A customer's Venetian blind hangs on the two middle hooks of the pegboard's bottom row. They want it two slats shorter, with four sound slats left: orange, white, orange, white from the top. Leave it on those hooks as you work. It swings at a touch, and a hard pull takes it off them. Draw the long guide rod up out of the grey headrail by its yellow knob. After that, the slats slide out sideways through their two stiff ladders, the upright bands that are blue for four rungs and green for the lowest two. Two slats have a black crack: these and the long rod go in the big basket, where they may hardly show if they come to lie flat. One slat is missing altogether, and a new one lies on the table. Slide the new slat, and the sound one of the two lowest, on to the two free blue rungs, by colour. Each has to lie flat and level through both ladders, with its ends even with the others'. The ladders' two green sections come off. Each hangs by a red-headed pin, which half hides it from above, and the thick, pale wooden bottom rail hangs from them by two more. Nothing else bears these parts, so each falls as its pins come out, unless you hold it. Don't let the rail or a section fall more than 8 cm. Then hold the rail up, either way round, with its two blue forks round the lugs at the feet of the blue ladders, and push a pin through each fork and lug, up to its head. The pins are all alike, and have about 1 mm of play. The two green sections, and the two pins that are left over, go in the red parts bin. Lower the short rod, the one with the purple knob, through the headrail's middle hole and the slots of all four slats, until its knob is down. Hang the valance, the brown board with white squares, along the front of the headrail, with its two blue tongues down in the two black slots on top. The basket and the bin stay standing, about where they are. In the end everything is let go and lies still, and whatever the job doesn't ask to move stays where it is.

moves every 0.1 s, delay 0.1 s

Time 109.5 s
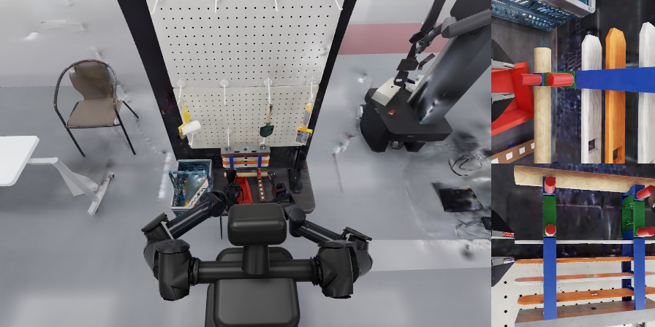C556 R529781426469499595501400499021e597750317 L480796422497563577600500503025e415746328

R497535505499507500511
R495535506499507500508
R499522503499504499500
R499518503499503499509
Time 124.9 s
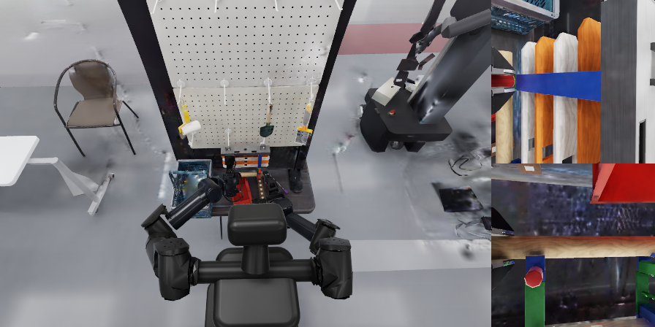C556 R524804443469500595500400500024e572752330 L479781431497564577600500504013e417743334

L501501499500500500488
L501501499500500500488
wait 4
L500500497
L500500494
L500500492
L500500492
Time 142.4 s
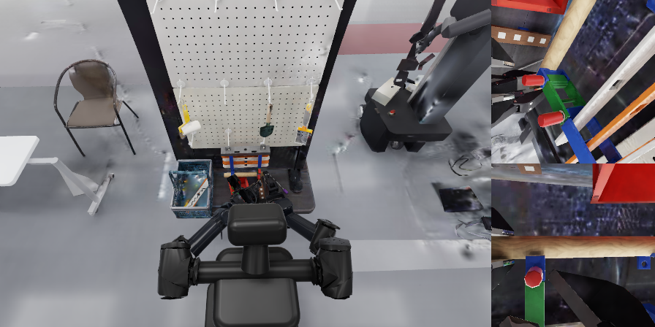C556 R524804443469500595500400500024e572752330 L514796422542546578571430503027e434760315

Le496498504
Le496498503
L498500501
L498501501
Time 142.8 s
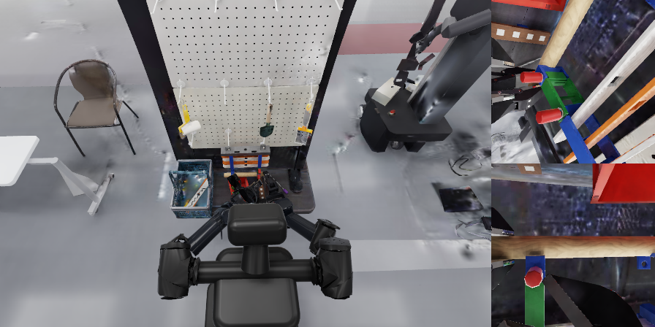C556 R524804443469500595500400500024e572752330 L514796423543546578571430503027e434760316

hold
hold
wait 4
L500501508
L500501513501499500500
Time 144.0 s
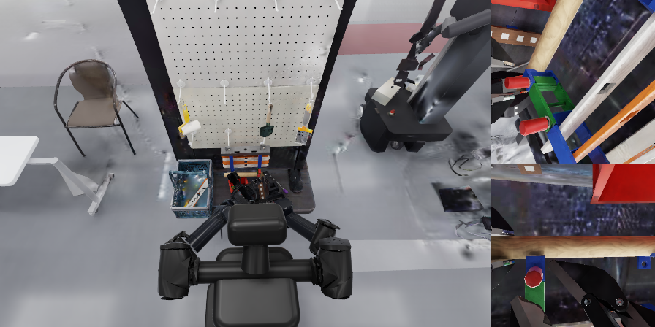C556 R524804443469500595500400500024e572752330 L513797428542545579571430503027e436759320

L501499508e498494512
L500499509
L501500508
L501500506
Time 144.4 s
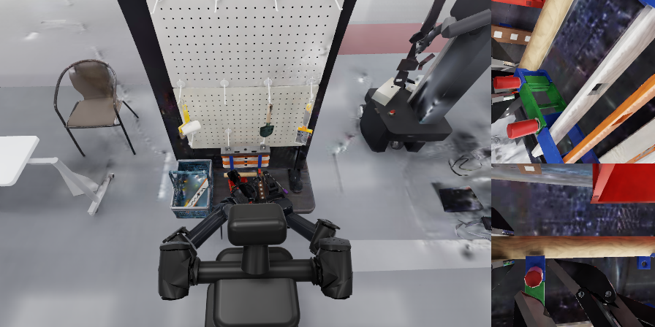C556 R524804443469500595500400500024e572752330 L513798431541545579571430503027e436757323

L502499503500500499472
L502499501500500499472
L502499500500500500483
L500500500500500500488
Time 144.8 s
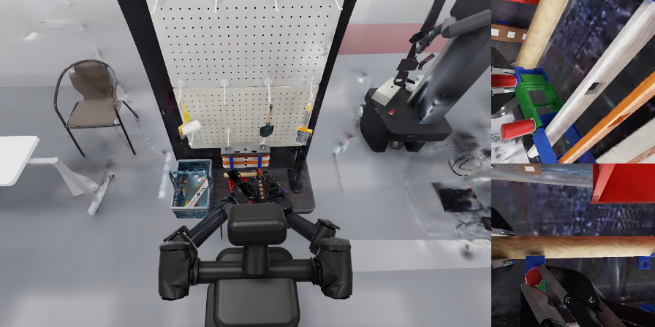C556 R524804443470501595500400501024e572752330 L514797432542545579571429503013e436757323

L500500500500500500488
L500500500500500500488
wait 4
L500500498
L500500495
L501500492
L501500491
L501501491
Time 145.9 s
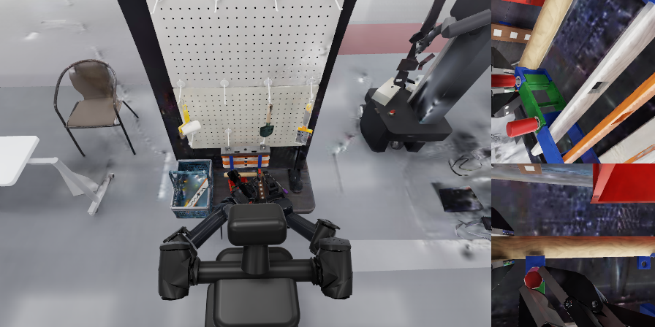C556 R524804443470500595500400500024e572752330 L514797430542545579571429503013e435757322

L500501491e492499499
L500501491e491498500
L500500491
L501500492
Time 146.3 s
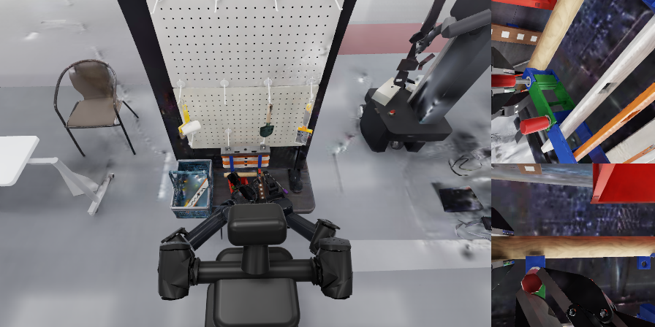C556 R524804443470500595500400500024e572752330 L514797427542545579571429503013e433758321

L501501492
L501501491
L501501490
L501501490
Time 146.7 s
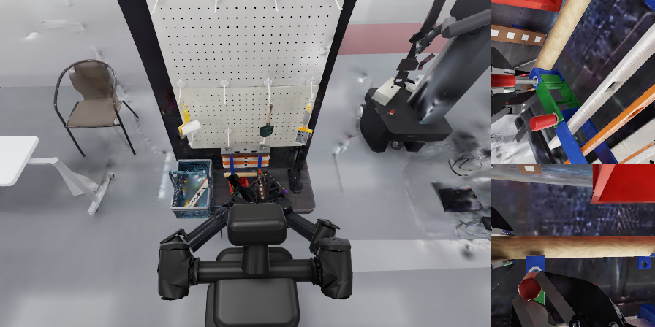C556 R524804443470500595500400500024e572752330 L514797424542545579571429503013e432758319

L501501491
L500501491
L500501491e493499499
L501501490e493499499
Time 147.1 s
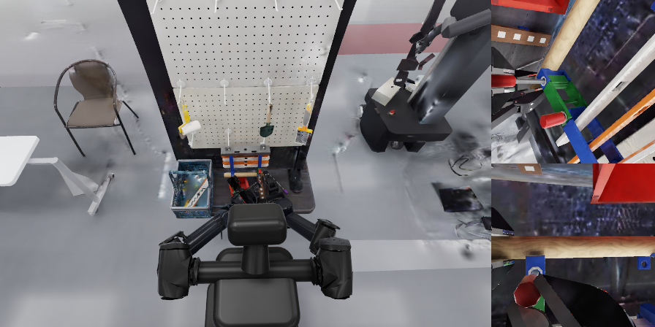C556 R524804443470500595500400500024e572752330 L514797421542545579570429503013e431759318

L501500491
L501500492
L500501491
L500501493
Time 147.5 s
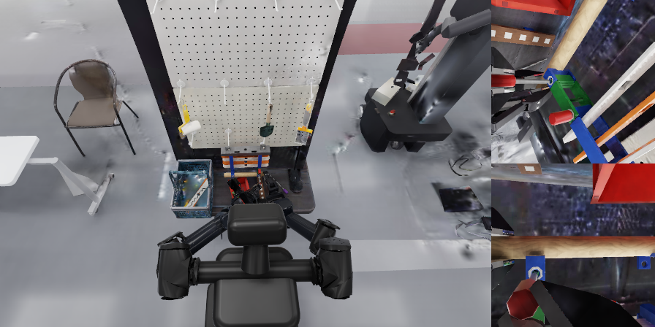C556 R524804443470500595500400500024e572752330 L514797418542545579571429503013e429758317

L500501496
hold
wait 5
L487494499
L473487498500500501490
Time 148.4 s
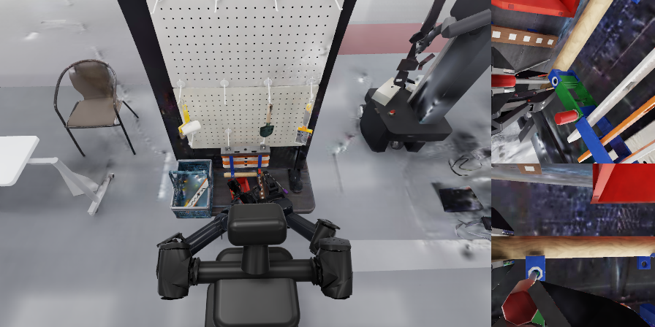C556 R524804443470500595500400500024e572752330 L513797416542545579570429503013e427758316

L476490500
L475495500499498506490
L469498498497497509490
L465496500498497510490
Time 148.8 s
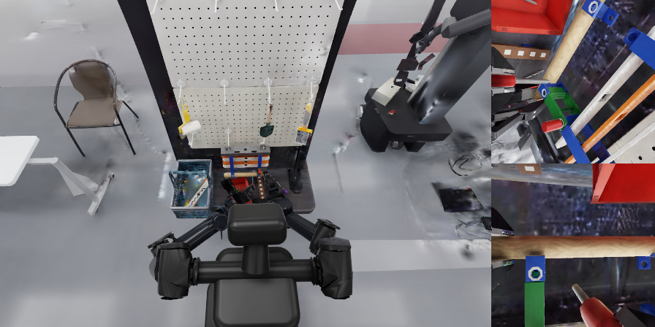C556 R524804443470500595500400500024e572752330 L502794415537550579576435506013e419756315

L464497501498497511490
L464497500497497512490
L466497501498497510490e486493497
L466499502498496511490e488494497
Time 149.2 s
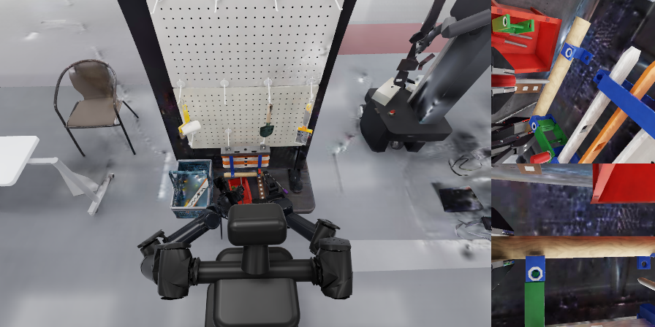C556 R524804443470500595500400500024e572752330 L488794415525558578585448512013e412752314

L463504500497495513490
L471502500498497510490
L473506502498497511490
L470514501497496514490
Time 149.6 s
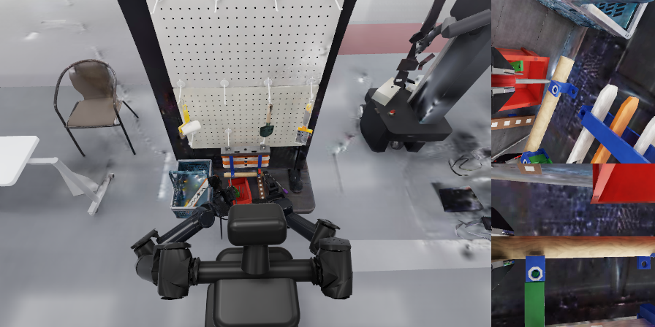C556 R524804443470500595500400500024e572752330 L475796414510564576591463519013e408750314

L479512501497497510490
L486518501497497510490
L487527501497497512490
L491527500497498510490
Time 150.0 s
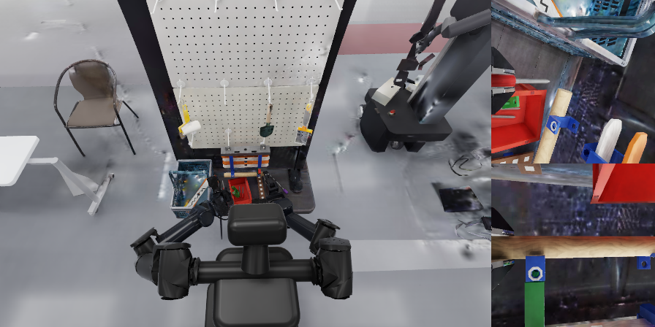C556 R524804443470500595500400500024e572752330 L467804414495568573595480525013e409750315

L495528500497498509490
L496532501498497510490e523512502
L498535499497497510490e526513502
L500523498497498505490
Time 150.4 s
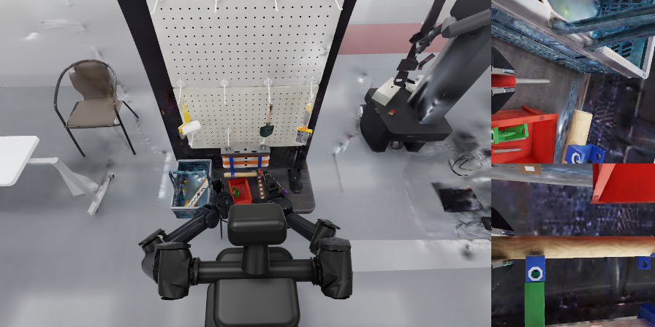C556 R524804443470500595500400500024e572752330 L464817414482569570595495529013e415753317

L501518500499499503490
L500519501
L502521499499499502490
L501517499
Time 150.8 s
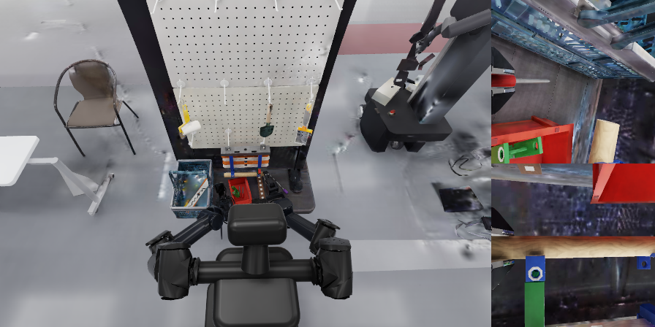C556 R524804443470500595500400500024e572752330 L463824414478569569595499531013e420755317

L502513500
L501509501499500501490
L502508500
L503506501
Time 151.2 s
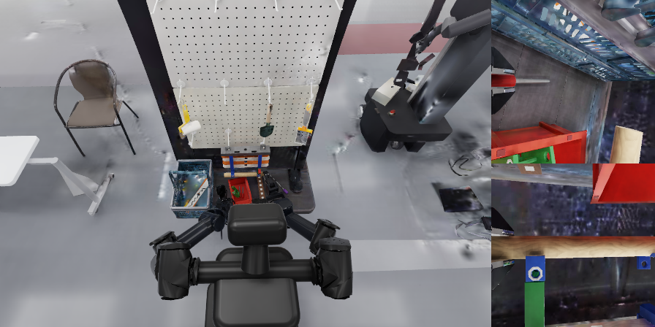C556 R524804443470500595500400500024e572752330 L463828414477569568595501531013e423756317

L502507501
L501507501
L501507501
L502504500
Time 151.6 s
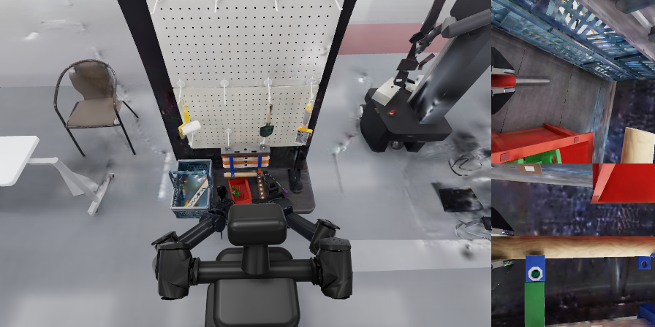C556 R524804443470500595500400500024e572752330 L463831414477569568595501531013e424757318

L502502500500500499514
L502500501500500499514
L501500500500500500511
hold
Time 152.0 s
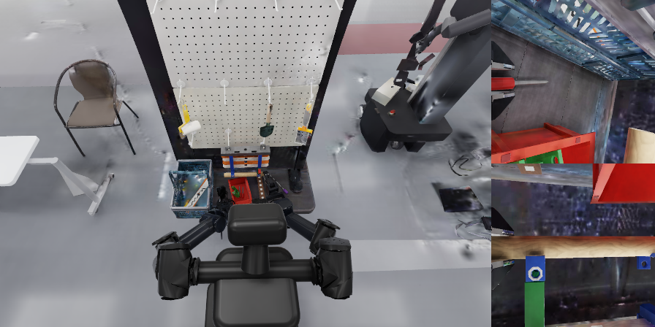C556 R524804443470500595500400500024e572752330 L463831414477569568595500531025e425757318

hold
hold
hold
hold
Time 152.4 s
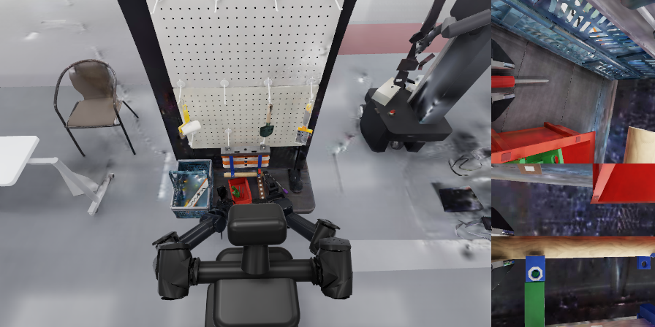C556 R524804443470500595500400500024e572752330 L464831414477569568595500531025e424757318

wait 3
L500483498
L500465495
L502448498502502495500
L504442499503503490500
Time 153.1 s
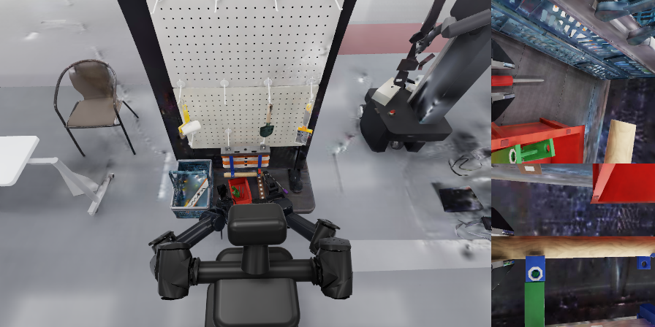C556 R524804443470500595500400500024e572752330 L465820412480570568595498530025e419755317

L507440502505504486500
L510442503506505483500
L519449501505506482500e485496488
L526456501505505482500e494501489
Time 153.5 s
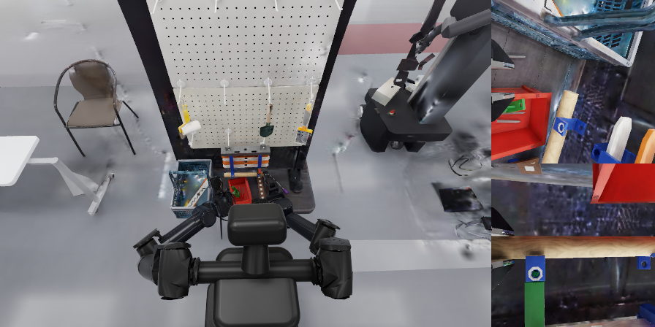C556 R524804443470500595500400500024e572752330 L470797413500567574594475523025e410751314

L533470498504504484500
L534481497504504487500
L536486496503504487500
L522492497502502492500
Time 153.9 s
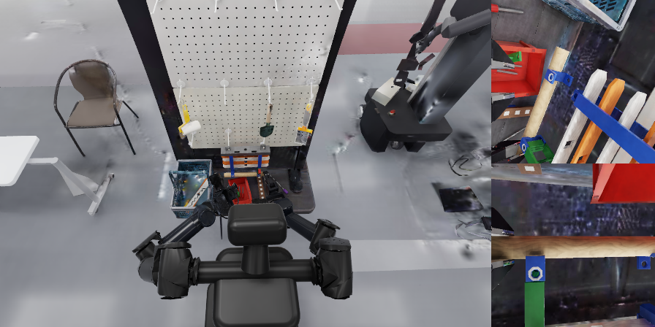C556 R524804443470500595500400500024e572752330 L483788413518561577588455515025e411753312

L524493497502502493500
L531493497502503491500
L539492496502504489500
L526495497502502492500
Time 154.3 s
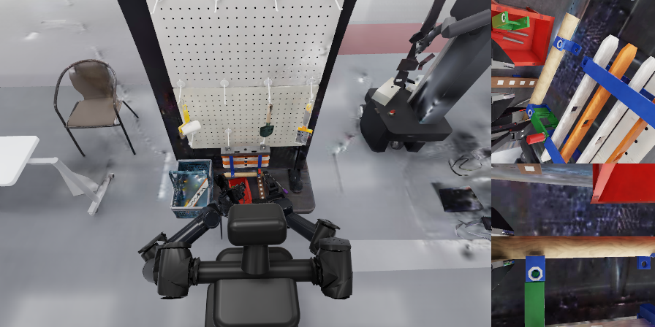C556 R524804443470500595500400500024e572752330 L495784412528556578582444511025e416756311

L526495499502502492500e517509496
L532495500502503490500
L535494500502503490500
L525495500502502493500
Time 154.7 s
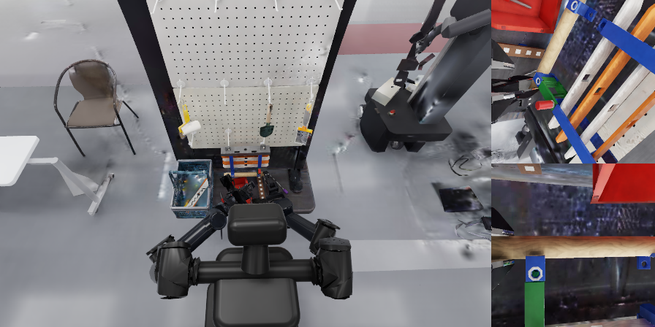C556 R524804443470500595500400500024e572752330 L507782412537549579575434506025e422758311

L516498507501502496500
L509499515500501497500
L506498517
L505497515
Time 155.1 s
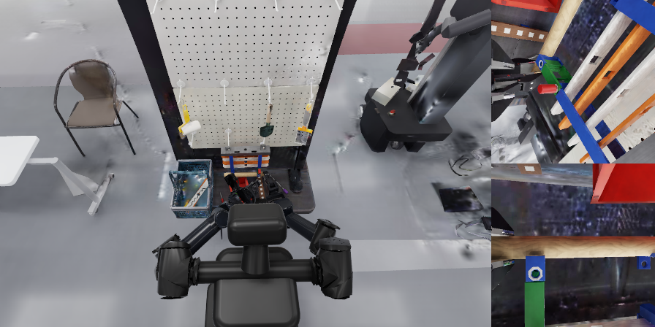C556 R524804443470500595500400500024e572752330 L511782416540547579572431504025e427759313

L504498512501500499500
L504498510
L503498508501500499500
L503498508
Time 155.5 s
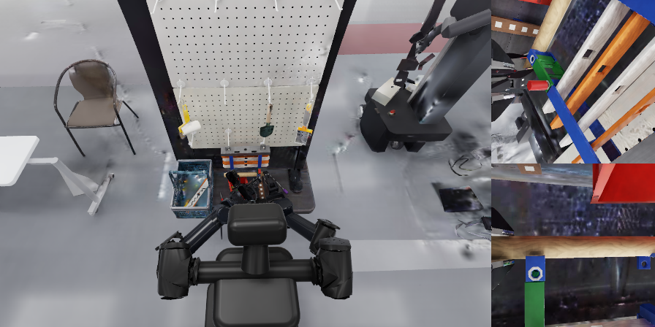C556 R524804443470500595500400500024e572752330 L513782420541546579572430504025e429759316

L502499508501501499500
L502498508
L501498505
L501498503
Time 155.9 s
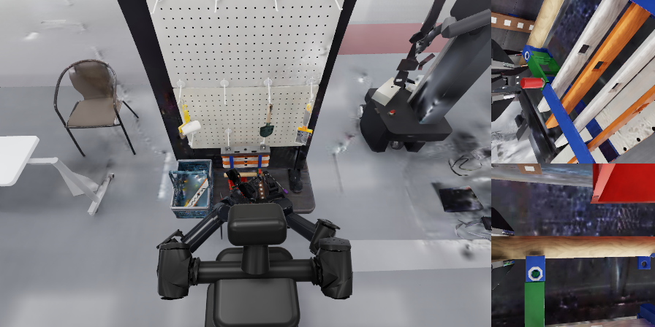C556 R524804443470500595500400500024e572752330 L513782422542545579571430503025e430758318

hold
hold
L500498500
L500498500
hold
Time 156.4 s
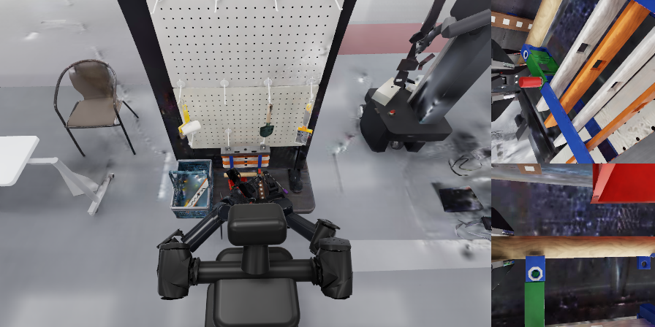C556 R524804443470500595500400500024e572752330 L514782422542545579571430502025e431758318

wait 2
L500500507499500499500
L500500513
L499499515
L500499512
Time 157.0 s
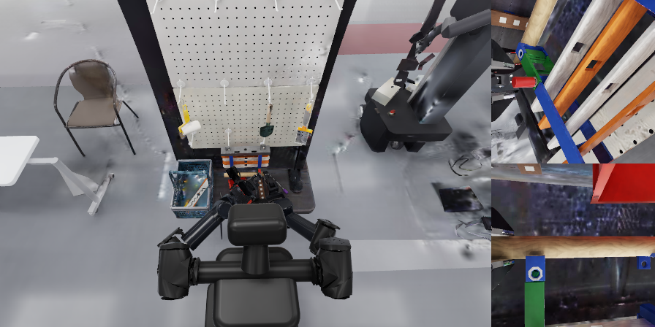C556 R524804443470500595500400500024e572752330 L513782426542545578571429503025e431757320

L500500508499500500500
L500500507e498494510
L500500508e498494511
L499501508
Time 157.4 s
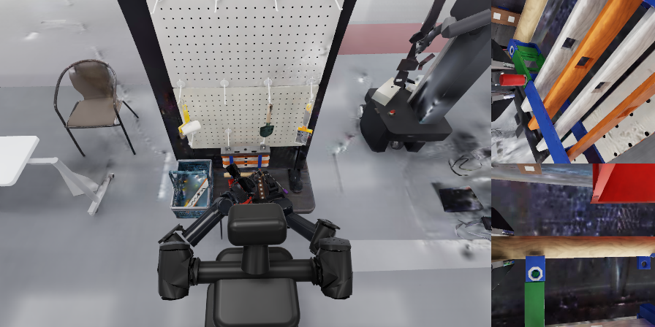C556 R524804443470500595500400500024e572752330 L514782429543546578570429504025e432756323

L499501508499501501500
L500501505
L500499503500500500475
L501500501500500500475
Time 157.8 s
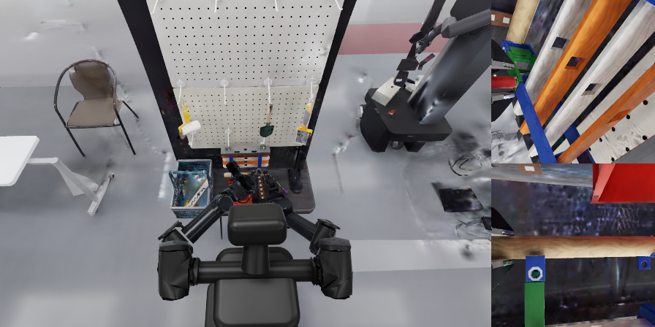C556 R524804443470500595500400500024e572752330 L513782431543547577571430504015e431755326

L500501500500500500485
L500501500500500500488
L500501500500499500488
L500500500500499500488
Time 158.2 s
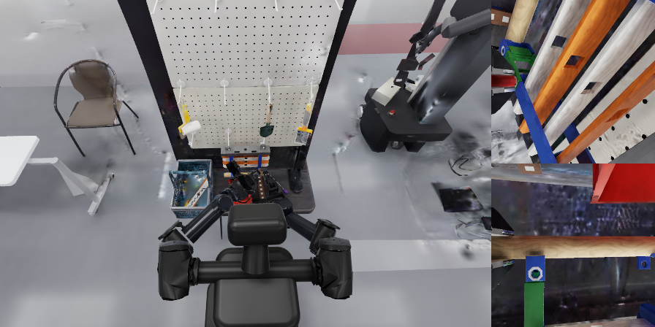C556 R524804443470500595500400500024e572752330 L513782431543547577571429504012e432755326

hold
hold
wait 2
L500500497
L500500494
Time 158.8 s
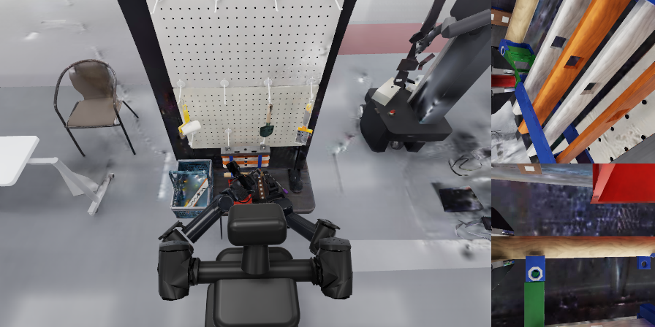C556 R524804443470500595500400500024e572752330 L513782431542547578571429504012e432755325

L500501492
L500501492
L500501492
L500500492
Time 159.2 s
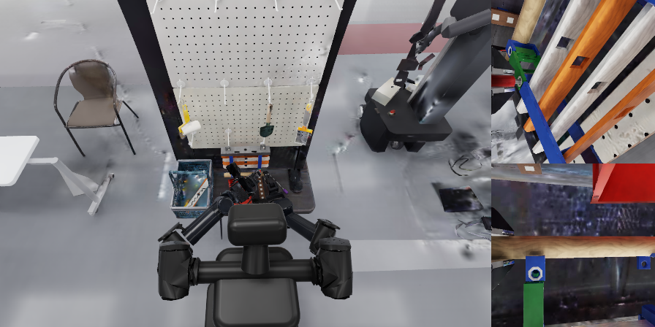C556 R524804443470500595500400500024e572752330 L514782428542547578571429504012e431756324

L500500492e492499499
L500501492e492498499
L500501492
L500500495
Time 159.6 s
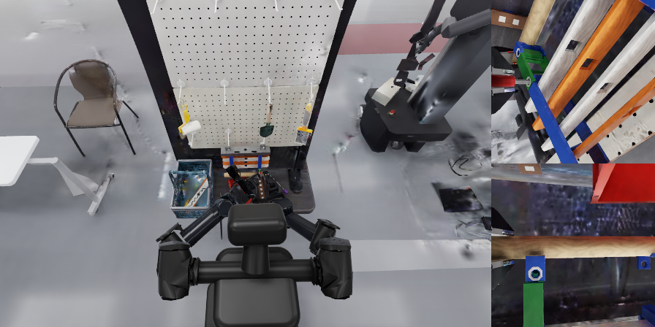C556 R524804443470500595500400500024e572752330 L514782425542547578571429504012e429756323

L500500494
L500500493
L500501492
L500501492
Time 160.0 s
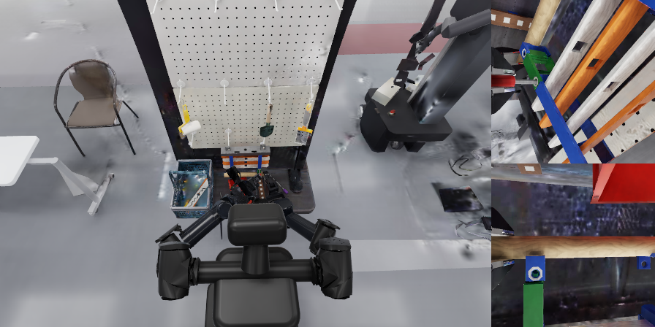C556 R524804443470500595500400500024e572752330 L514782423542547578571429504012e428756321

L500501492
L500500492
L500500492
L500500492
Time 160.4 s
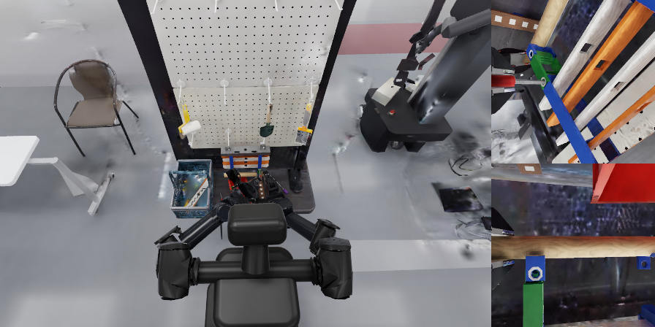C556 R524804443470500595500400500024e572752330 L514781420542547578571429504012e427757319

L499501492
L499501492
L499501492
L499501493
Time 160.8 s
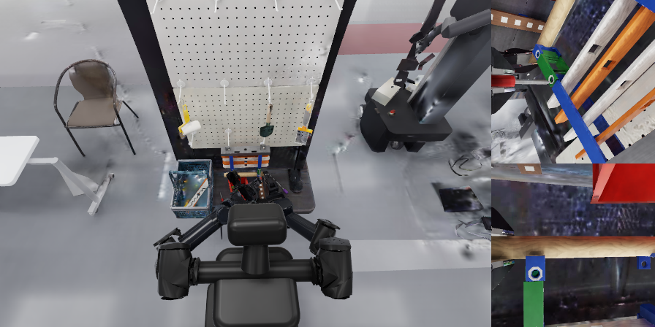C556 R524804443470500595500400500024e572752330 L514781417542547578571429504012e426757318

L499501496
L499502499
hold
hold
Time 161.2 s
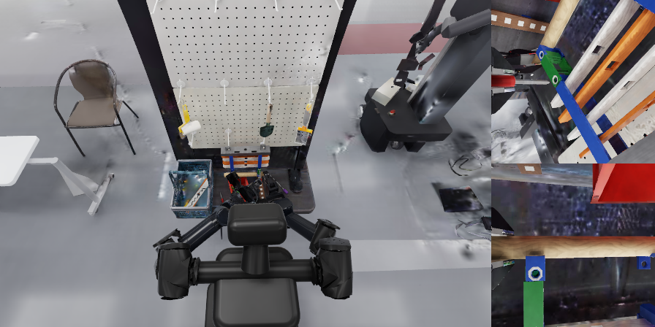C556 R524804443470500595500400500024e572752330 L514782416542547578571429504012e425757317

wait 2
L485504497499499504490
L470507494498498508490
L471506494499498508490
L472506494499498507490
L468507492498498509490
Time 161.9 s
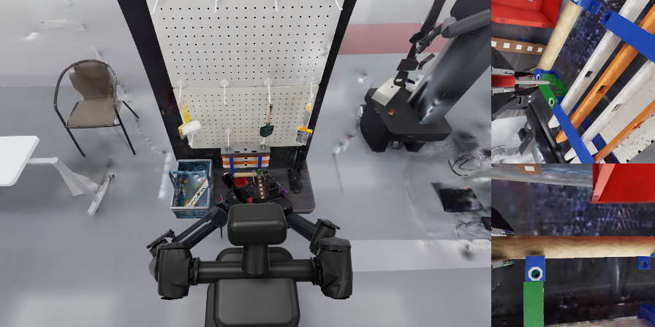C556 R524804443470500595500400500024e572752330 L504784413535552578577437507012e419755315

L462508493498497510490
L474505495499498507490
L474506494499498507490
L469507493498498508490
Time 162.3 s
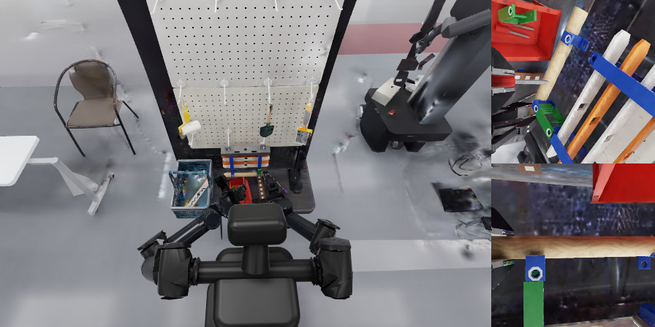C556 R524804443470500595500400500024e572752330 L492787411526558577584447512012e412753312

L463508492498497510490
L474505495499498507490e490497491
L476509494498498507490e492498491
L470513493497497509490
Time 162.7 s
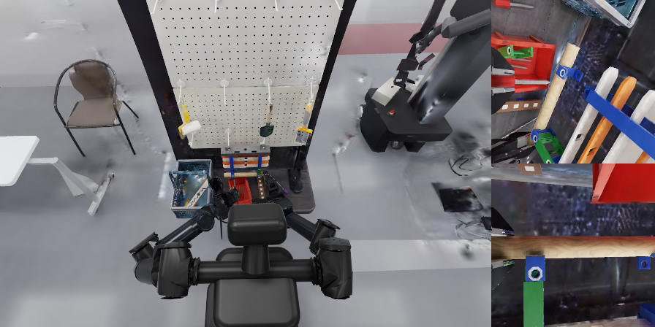C556 R524804443470500595500400500024e572752330 L480790408517563576589457516012e406750309

L466516493498497512490
L476510496499498508490
L483517495498498508490
L481526495497497511490
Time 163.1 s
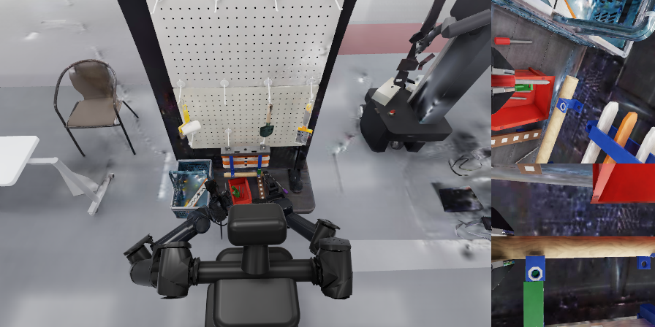C556 R524804443470500595500400500024e572752330 L469796406505566575593469520012e404749308

L480533495497496513490
L487534497497496512490
L494536498497497511490
L497536499497497511490
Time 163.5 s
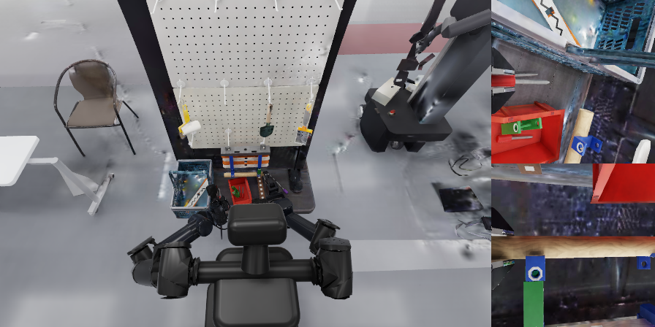C556 R524804443470500595500400500024e572752330 L463810404489568572596487526012e407752308

L498526500498498507490e518511500
L501523500499499504490e516510498
L499524500499498503490
L500525498498499503490
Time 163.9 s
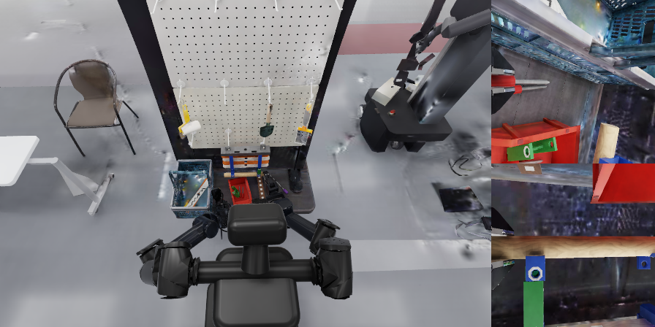C556 R524804443470500595500400500024e572752330 L461820405481568570596497529012e414755308

L501519499499499503490
L501514500
L502509501
L501508501
